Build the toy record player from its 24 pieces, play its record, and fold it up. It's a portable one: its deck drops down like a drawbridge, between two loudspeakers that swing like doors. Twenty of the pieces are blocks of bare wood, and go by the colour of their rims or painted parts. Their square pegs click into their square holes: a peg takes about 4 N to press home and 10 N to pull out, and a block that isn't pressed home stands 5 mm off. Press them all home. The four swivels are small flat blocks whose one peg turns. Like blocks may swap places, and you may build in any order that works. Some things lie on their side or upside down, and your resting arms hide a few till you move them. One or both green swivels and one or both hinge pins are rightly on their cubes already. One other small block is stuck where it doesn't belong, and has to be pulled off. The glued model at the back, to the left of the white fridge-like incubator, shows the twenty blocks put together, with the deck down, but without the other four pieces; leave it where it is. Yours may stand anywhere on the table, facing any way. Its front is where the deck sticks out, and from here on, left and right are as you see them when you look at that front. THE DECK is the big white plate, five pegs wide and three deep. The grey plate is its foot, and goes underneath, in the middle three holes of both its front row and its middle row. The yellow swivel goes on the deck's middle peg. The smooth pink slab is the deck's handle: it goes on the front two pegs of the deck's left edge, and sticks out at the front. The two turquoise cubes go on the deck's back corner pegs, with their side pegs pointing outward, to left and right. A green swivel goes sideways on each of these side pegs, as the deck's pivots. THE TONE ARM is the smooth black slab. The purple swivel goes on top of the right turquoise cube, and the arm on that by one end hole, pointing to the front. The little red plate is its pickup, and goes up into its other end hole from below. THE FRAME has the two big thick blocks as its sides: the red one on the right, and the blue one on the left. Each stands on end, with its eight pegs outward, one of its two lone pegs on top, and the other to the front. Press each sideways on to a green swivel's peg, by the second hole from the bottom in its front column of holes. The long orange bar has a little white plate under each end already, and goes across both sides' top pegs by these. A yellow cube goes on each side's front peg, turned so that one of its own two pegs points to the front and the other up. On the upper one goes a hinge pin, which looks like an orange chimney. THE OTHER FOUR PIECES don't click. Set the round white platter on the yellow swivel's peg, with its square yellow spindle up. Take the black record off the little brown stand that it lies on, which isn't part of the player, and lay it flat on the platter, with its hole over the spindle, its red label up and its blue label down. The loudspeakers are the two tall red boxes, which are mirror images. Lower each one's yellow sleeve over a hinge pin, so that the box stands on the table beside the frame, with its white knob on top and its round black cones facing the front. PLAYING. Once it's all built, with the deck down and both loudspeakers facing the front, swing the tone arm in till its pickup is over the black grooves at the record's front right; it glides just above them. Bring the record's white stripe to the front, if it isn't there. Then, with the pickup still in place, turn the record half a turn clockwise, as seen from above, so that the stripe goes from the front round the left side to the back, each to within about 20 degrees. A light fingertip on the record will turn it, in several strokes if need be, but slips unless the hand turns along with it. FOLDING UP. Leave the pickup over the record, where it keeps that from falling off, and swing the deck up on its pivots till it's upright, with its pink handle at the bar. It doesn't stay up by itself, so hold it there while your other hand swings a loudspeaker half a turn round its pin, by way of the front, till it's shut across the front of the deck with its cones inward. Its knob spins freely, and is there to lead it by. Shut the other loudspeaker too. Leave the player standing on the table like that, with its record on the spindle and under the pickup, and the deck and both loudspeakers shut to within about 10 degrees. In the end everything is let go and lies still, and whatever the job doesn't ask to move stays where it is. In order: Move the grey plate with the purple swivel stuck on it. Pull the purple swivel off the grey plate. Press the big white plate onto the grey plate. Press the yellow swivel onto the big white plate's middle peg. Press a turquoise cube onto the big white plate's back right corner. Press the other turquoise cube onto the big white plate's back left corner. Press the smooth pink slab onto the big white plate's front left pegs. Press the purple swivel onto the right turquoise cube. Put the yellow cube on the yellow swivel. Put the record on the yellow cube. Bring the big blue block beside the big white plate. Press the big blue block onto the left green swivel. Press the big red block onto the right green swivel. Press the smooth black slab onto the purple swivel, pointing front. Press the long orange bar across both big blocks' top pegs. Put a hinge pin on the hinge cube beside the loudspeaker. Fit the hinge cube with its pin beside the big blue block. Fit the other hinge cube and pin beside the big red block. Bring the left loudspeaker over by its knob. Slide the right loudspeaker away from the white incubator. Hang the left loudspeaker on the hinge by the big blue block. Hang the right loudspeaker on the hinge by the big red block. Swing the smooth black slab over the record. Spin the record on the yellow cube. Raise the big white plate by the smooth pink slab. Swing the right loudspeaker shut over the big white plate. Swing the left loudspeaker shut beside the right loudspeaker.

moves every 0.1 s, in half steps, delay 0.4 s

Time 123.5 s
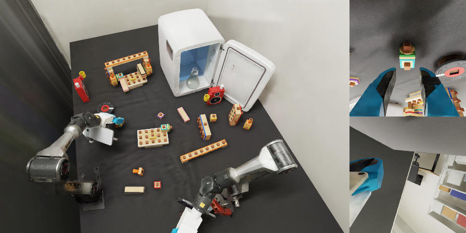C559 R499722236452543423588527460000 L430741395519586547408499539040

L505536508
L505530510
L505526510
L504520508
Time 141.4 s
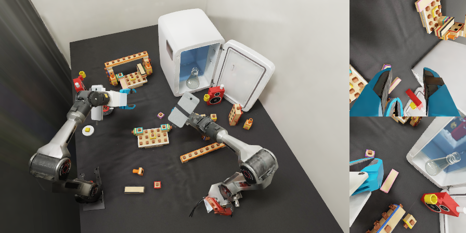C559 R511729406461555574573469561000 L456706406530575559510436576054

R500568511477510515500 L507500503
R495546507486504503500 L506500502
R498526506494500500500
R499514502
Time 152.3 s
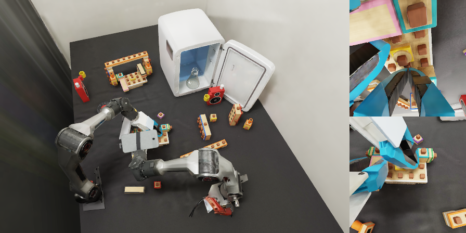C559 R461738368488563576599500515029 L488743372547588495509500600000

L495518496
L495518496
L495516496
L495516496
L495518496
L495518496
L495516496
L495516496
L495516496
L495518496
R501502498503500499490 L495518496
R503506497507500498490 L495516496
R503508499506500500490 L495516496
R504508501 L495518496
R505504504 L495518496
R501504503 L495516496
R501506503 L495516496
R500508500 L495518496
R500510500 L495518496
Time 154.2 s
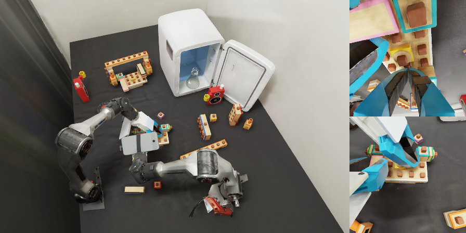C559 R461740367488561578599500515029 L488743372547588495509500600000

R500510500 L495516496
R500508500 L495518496
R500506500 L495518496
R501504498 L495516496
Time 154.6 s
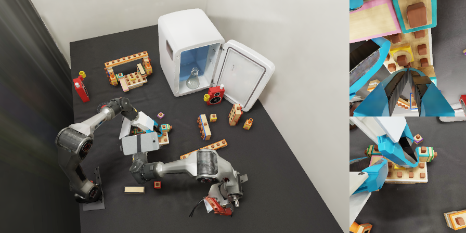C559 R461740367488561578599500515029 L488743372547588495509500600000

L495516496
L495518496
L495516496
L495518496
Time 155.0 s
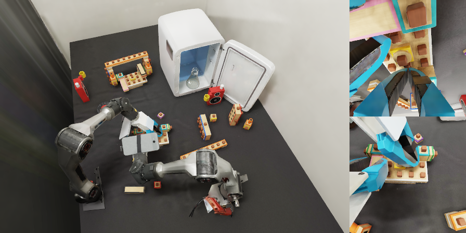C559 R461741367488561578599500515029 L488743372547588495509500600000

L495518496
L495516496
L495518496
L495516496
L495516496
L495518496
R501506503 L495518496
R500510504 L495516496
R503520499496502499490 L495518496
R503530493494502498490 L495518496
R504538489491502497490 L495516496
R506546485489502496490 L495516496
R507556481487502495490 L495518496
R507562475485502494490 L495518496
R510570472483502494490 L495516496
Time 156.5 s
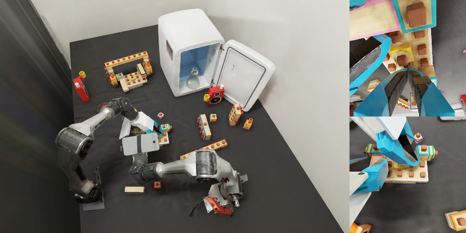C559 R461742367488561578599500515029 L488743372547588495509500600000

R512578468481502493490 L495516496
R513586464479502492490 L495518496
R515594461478502492490 L495518496
R515592461478502492490 L495516496
R515588461479502492490 L495516496
R517584461479502492490 L495518496
R517586461480502490490 L495518496
R515584461480502490490 L495518496
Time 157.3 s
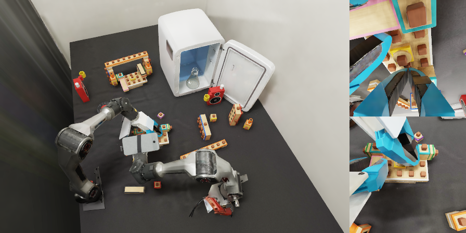C559 R461743368488562578599500515029 L488743372547588495510500600000

R515584461479502492490 L495516496
R512558474488502493490 L495518496
R507532488493500495490 L495518496
R505520493497500497490 L495516496
R503508499499500497490 L495516496
R503510497 L495518496
R502514494 L495518496
R502514494 L495518496
R502514494 L495518496
R502514494 L495516496
R502514494 L495516496
R502512494 L495518496
R502512494 L495518496
R501512496 L495516496
R501510496 L495516496
R501510496 L495518496
R501510496 L495516496
R501508496 L495516496
R501508498 L495518496
R503506499 L495518496
R503506499 L495518496
R503506499 L495516496
R503506499 L495518496
R503506499 L495518496
R503506499 L495518496
R503506499 L495516496
R503506499 L495518496
R503506499 L495518496
R500494504502500501514 L497502497
R498484510504500501512 L500488500500500500500
R498486510504500501510 L501488498
R502482511 L498490499
R503482510505502504500 L500490500
R503482510505502504500 L500490500
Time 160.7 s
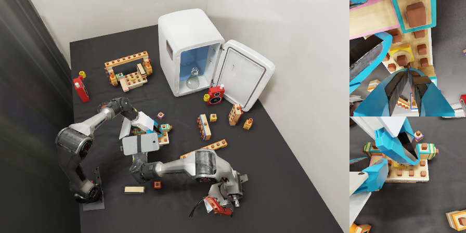C559 R460744367488563577599499516039 L488743372547588495510500600000

R503482510505504504500 L500490500
R503482510503504503500 L499490502
R503482510 L500492500
R503482510 L500492500
R502484507 L500492500
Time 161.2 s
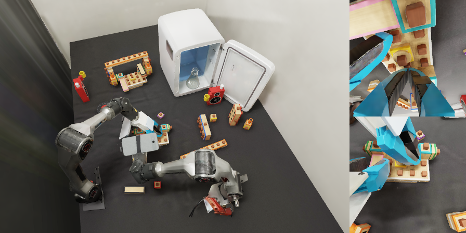C559 R460744367488562577599499516040 L488743372547588495510500600000

R502484507 L500492500
R502486507 L502492501
R500486506 L502494501
R497486503 L501494503
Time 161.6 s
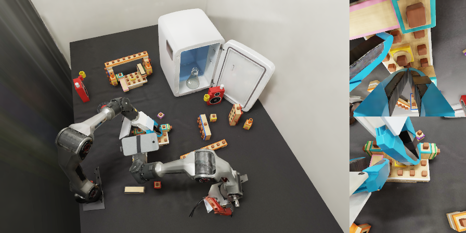C559 R460744367488562577599500515040 L488743372546588495510500600000

R495488502 L502494505
R493488502 L503494503
R493490502 L501494503
R495492502 L501496503
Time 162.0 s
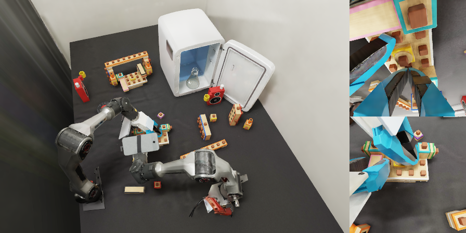C559 R461743367489562578599499514040 L488743372546589495510501599000

R497494501 L501496503
R497494501
R497496501
R499496502
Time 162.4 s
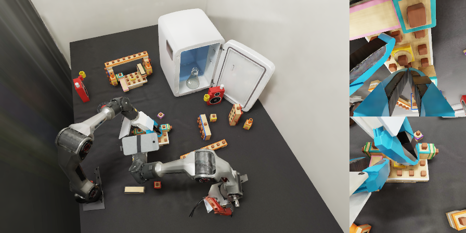C559 R461743368489562578599500514040 L488743372546588495510500599000

R499496502
hold
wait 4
R500472487495502507518
R500444477491506512518
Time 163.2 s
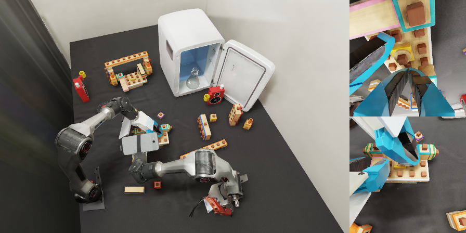C559 R461742368489562578599500514040 L488743372547588495510500599000

R500432432464524538510
R498434390440538563500
R493436354423544574500
R486436339418546576500
R483422340418542570500
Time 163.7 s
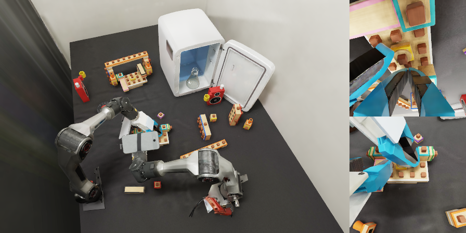C559 R461735366487564576599508510057 L488743372547588495510500599000

R483410346418538565500
R491384403433534560500
R496362454445532556500
R501360526464532551500
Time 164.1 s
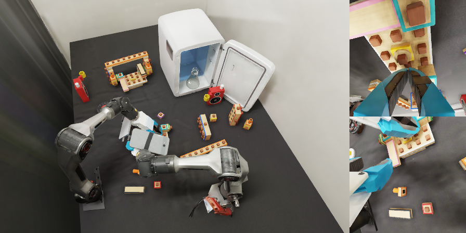C559 R460722344472582550586545475057 L488743372547588495510500599000

R507366577477534545500
R509390614485538541500
R507408631490542539500
R508418638492542538500
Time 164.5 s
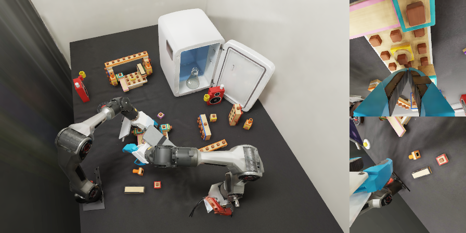C559 R460701334453582531562556446057 L488743372547588495510500599000

R511420643493544540500
R521418644495542541500 L491472501
R528416643498542540500 L482446502500498500500
R540414639500540540500 L465436480495480513500
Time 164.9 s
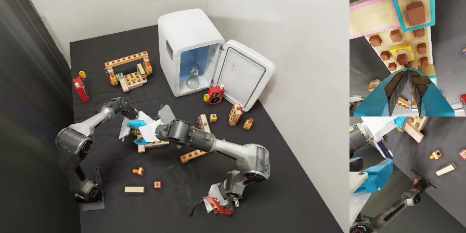C559 R464686356447575540537563432057 L488743372547588495510500599000

R548412635502538539500 L450442458490462526500
R557414632503538537500 L440472450488446532500
R566412627505538538500 L440494450490440533500
R573416624505538538500 L446526461494444528500
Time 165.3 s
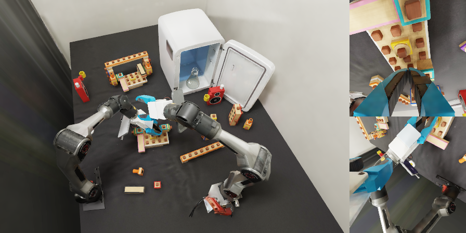C559 R471675380446565553508567426057 L487735373547588497507500600000

R580424624506538536500 L451544471498450523500
R562482615494534534500 L467554486501466515500
R539540608482530532500 L482558497504482508500
R498608578467522526500 L492540504503492503500
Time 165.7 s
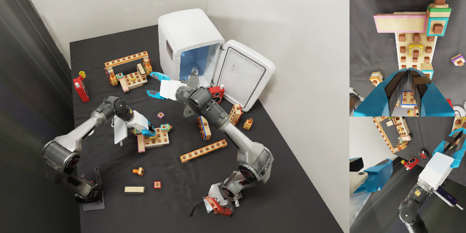C559 R485663401450555567480568429057 L478730365532595505477503597000

R470654551458514521500 L498524506
R457672524453510517500 L499512504
R453672510454508515500 L497512501
R457668501455510513500 L497512501
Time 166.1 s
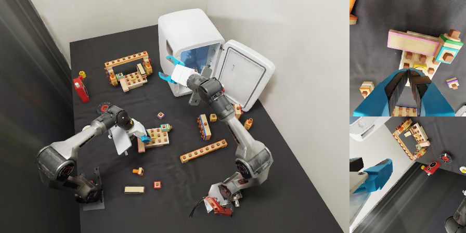C559 R496665418456552573458560432057 L474738363525596509463502593000

R462666494456512514500 L496512499
R467668486455516513500 L496510499
R470668476455516511500 L498508499
R476658472458518510500 L500504500
